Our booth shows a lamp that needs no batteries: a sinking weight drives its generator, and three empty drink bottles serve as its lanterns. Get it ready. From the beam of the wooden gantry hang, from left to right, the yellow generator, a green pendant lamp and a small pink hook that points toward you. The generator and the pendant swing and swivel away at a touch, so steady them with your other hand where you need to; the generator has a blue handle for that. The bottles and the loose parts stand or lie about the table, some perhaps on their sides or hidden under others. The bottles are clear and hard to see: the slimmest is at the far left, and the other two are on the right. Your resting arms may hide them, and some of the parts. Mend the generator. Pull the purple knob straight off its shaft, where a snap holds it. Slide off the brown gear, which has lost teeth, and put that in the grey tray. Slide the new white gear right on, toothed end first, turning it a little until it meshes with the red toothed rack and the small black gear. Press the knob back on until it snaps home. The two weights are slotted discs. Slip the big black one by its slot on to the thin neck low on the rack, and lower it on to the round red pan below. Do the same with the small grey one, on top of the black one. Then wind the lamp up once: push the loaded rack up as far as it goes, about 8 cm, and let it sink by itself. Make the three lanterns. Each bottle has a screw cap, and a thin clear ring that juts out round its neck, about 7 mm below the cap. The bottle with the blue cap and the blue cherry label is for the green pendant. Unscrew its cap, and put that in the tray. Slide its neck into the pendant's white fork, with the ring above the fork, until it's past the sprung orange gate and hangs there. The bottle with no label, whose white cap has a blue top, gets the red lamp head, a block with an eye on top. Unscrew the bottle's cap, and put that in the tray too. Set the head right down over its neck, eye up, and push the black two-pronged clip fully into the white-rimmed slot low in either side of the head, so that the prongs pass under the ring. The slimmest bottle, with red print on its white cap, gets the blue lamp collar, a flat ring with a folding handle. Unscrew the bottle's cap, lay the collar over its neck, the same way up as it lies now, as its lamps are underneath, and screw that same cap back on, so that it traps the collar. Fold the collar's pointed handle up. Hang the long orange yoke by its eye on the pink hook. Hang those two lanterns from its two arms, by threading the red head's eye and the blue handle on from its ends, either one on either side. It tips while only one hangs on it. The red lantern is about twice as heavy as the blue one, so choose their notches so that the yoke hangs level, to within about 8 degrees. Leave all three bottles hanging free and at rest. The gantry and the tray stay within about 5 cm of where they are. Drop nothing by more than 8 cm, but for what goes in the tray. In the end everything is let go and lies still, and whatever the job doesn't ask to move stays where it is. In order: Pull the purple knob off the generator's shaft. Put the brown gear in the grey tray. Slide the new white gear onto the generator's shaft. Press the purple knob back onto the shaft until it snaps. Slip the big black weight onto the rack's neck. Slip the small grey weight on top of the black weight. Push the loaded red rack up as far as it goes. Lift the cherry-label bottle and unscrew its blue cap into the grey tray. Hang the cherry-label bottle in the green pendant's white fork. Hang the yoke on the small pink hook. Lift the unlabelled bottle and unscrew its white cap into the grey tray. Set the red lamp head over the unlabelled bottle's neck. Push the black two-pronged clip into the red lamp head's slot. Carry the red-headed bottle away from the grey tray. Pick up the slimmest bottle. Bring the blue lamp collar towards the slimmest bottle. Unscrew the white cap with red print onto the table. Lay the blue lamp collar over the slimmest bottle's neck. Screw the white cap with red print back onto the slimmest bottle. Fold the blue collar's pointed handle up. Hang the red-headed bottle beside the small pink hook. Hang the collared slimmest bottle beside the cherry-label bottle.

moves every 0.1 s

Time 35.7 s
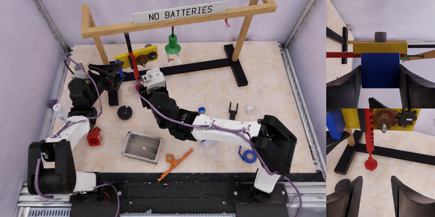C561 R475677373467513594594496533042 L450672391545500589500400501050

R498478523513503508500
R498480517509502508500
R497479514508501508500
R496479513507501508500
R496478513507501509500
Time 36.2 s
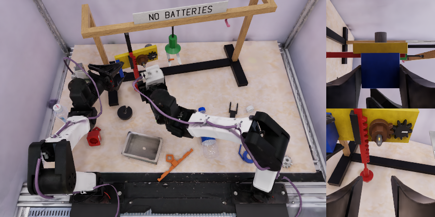C561 R475676379469507595595494531042 L450672391545500589500400501050

R496479513506500509500
R496480512506500508500
R497481509505500508500
R497482505505500507500
R498483503505500507500
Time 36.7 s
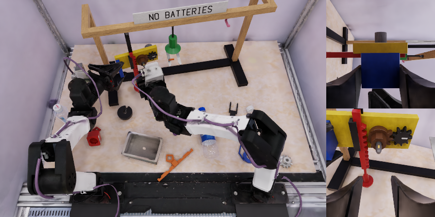C561 R474675382470505595595495530042 L450672391545500589500400501050

R499483503504500507500
R499483503504500507500
R499484503504500507500
R499485503504500507500
R499488502503500506500
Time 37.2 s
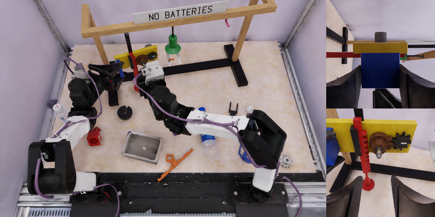C561 R474673382470502595595497530042 L450672391545500589500400501050

R500492501502500504500
R499496500
hold
hold
hold
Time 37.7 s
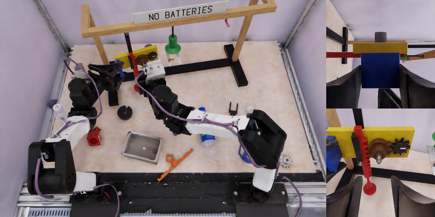C561 R474670382470498595595500530042 L450672391545500589500400501050

R500502500
R500502500
R500502500
R500502500
R500502500
R500502500
R500502500
R500502500
R500502500
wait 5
R497501513
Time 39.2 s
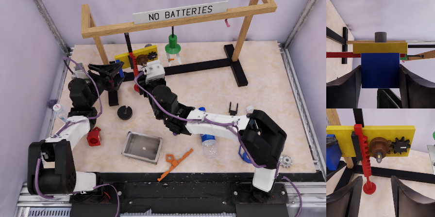C561 R474671383470499595595500530042 L450672391545500589500400501050

R495502523499500499500
R494503527
R494505524
R493505517
R492502513
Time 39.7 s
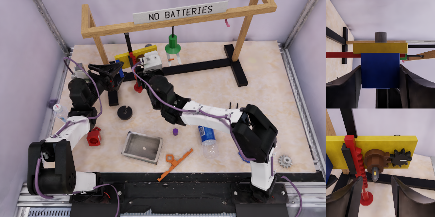C561 R472671392471500596596499529042 L450672391545500589500400501050

R494501510
R496501509
R496500508
R496500508
R496500508
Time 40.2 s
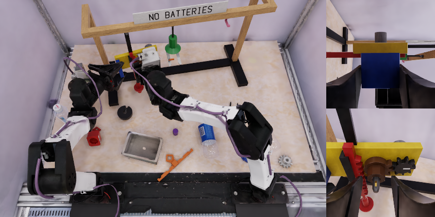C561 R470671396470500595595498530042 L450672391545500589500400501050

R496501508
R497501506
R498501504
hold
hold
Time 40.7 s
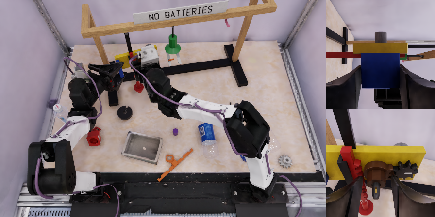C561 R470672398470500595595498530042 L450672391545500589500400501050

hold
hold
R500499500500500501460
R500499500500500501460
R500499500500501501472
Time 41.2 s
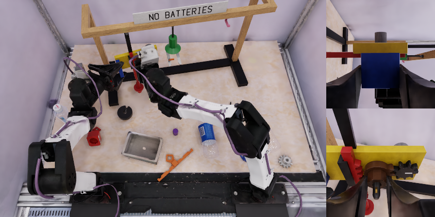C561 R469672398469500595595499531026 L450672391545500589500400500050

R500499500500501500476
R500499500500501500475
R500499500500500500476
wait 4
R504500489
R508500478
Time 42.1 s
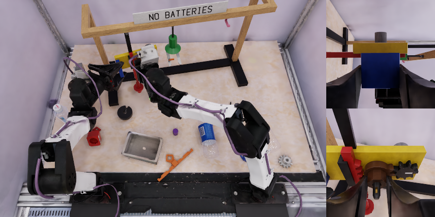C561 R469672398470501595595499530026 L450672391545500589500400500050

R508501478
R512501473
R512501472
R513502470
R511502476
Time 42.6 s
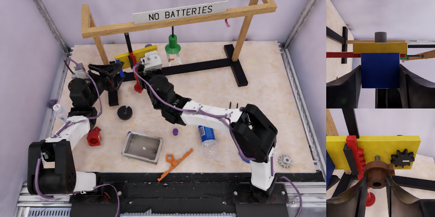C561 R472671391469500595595500531026 L450672391545500589499400501050

R509502479
R509503481
R509502480
R509502480
R509502481
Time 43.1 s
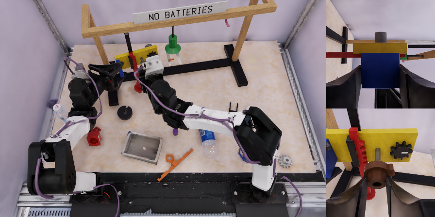C561 R473672387469500595595500531026 L450672391545500589499400501050

R509501481
R509500482
R508496485
R507493488
R507491490
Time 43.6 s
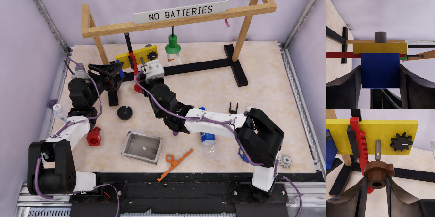C561 R474674385469502595595498531026 L450672391545500589499400501050

R507492490
R507492490
R506492490
R505492492
R503494495
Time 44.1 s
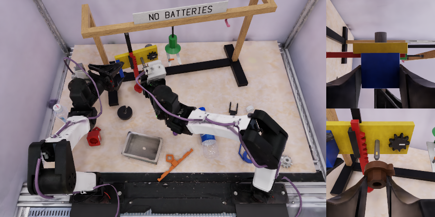C561 R475672382469500595595499531026 L450672391545500589499400501050

R502499499
R500503500
R499503501
R499503501
R499502501
R499503501
R499503501
R499503501
R499503501
R499503501
R499503501
R499503500
R499503500
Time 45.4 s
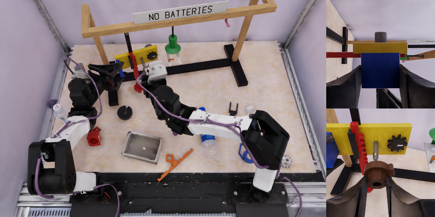C561 R475671382470500595595499530026 L450672391545500589499400501050

R499503501
R499503500
R499503500
R499503500
R495512489496497498490
R491521477492495496490
R488527469490493495490
R487530462487491495490
R490528461487491496490
